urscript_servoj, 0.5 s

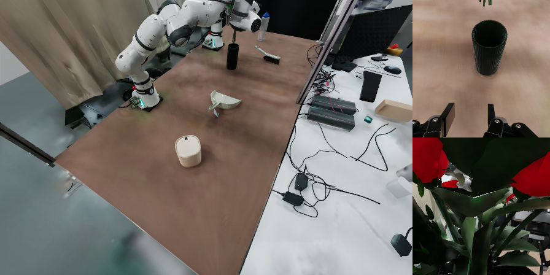R joints 17 50 48 -71 58 111 -105, 337 196 453, -68 74 -2, 74 68 0, 32. L joints -4 -42 7 -162 -32 120 100, 329 429 287, 7 -55 -84, -99 -13 0, 46. Camera 887 -1142 830, -33 51 -79, 86 51 -3
servoj([0.2908, 0.8672, 0.8393, -1.2361, 1.0051, 1.9416, -1.8317]) # right
rq_move(163) # right
servoj([-0.0731, -0.7333, 0.1282, -2.8281, -0.5647, 2.0875, 1.7535]) # left
rq_move(124) # left

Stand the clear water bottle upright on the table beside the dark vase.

servoj([0.3613, 0.9079, 0.8407, -1.1776, 1.0161, 2.0053, -1.8227]) # right
rq_move(254) # right
servoj([-0.0768, -0.7449, 0.1402, -2.8282, -0.5819, 2.0670, 1.7879]) # left
rq_move(125) # left
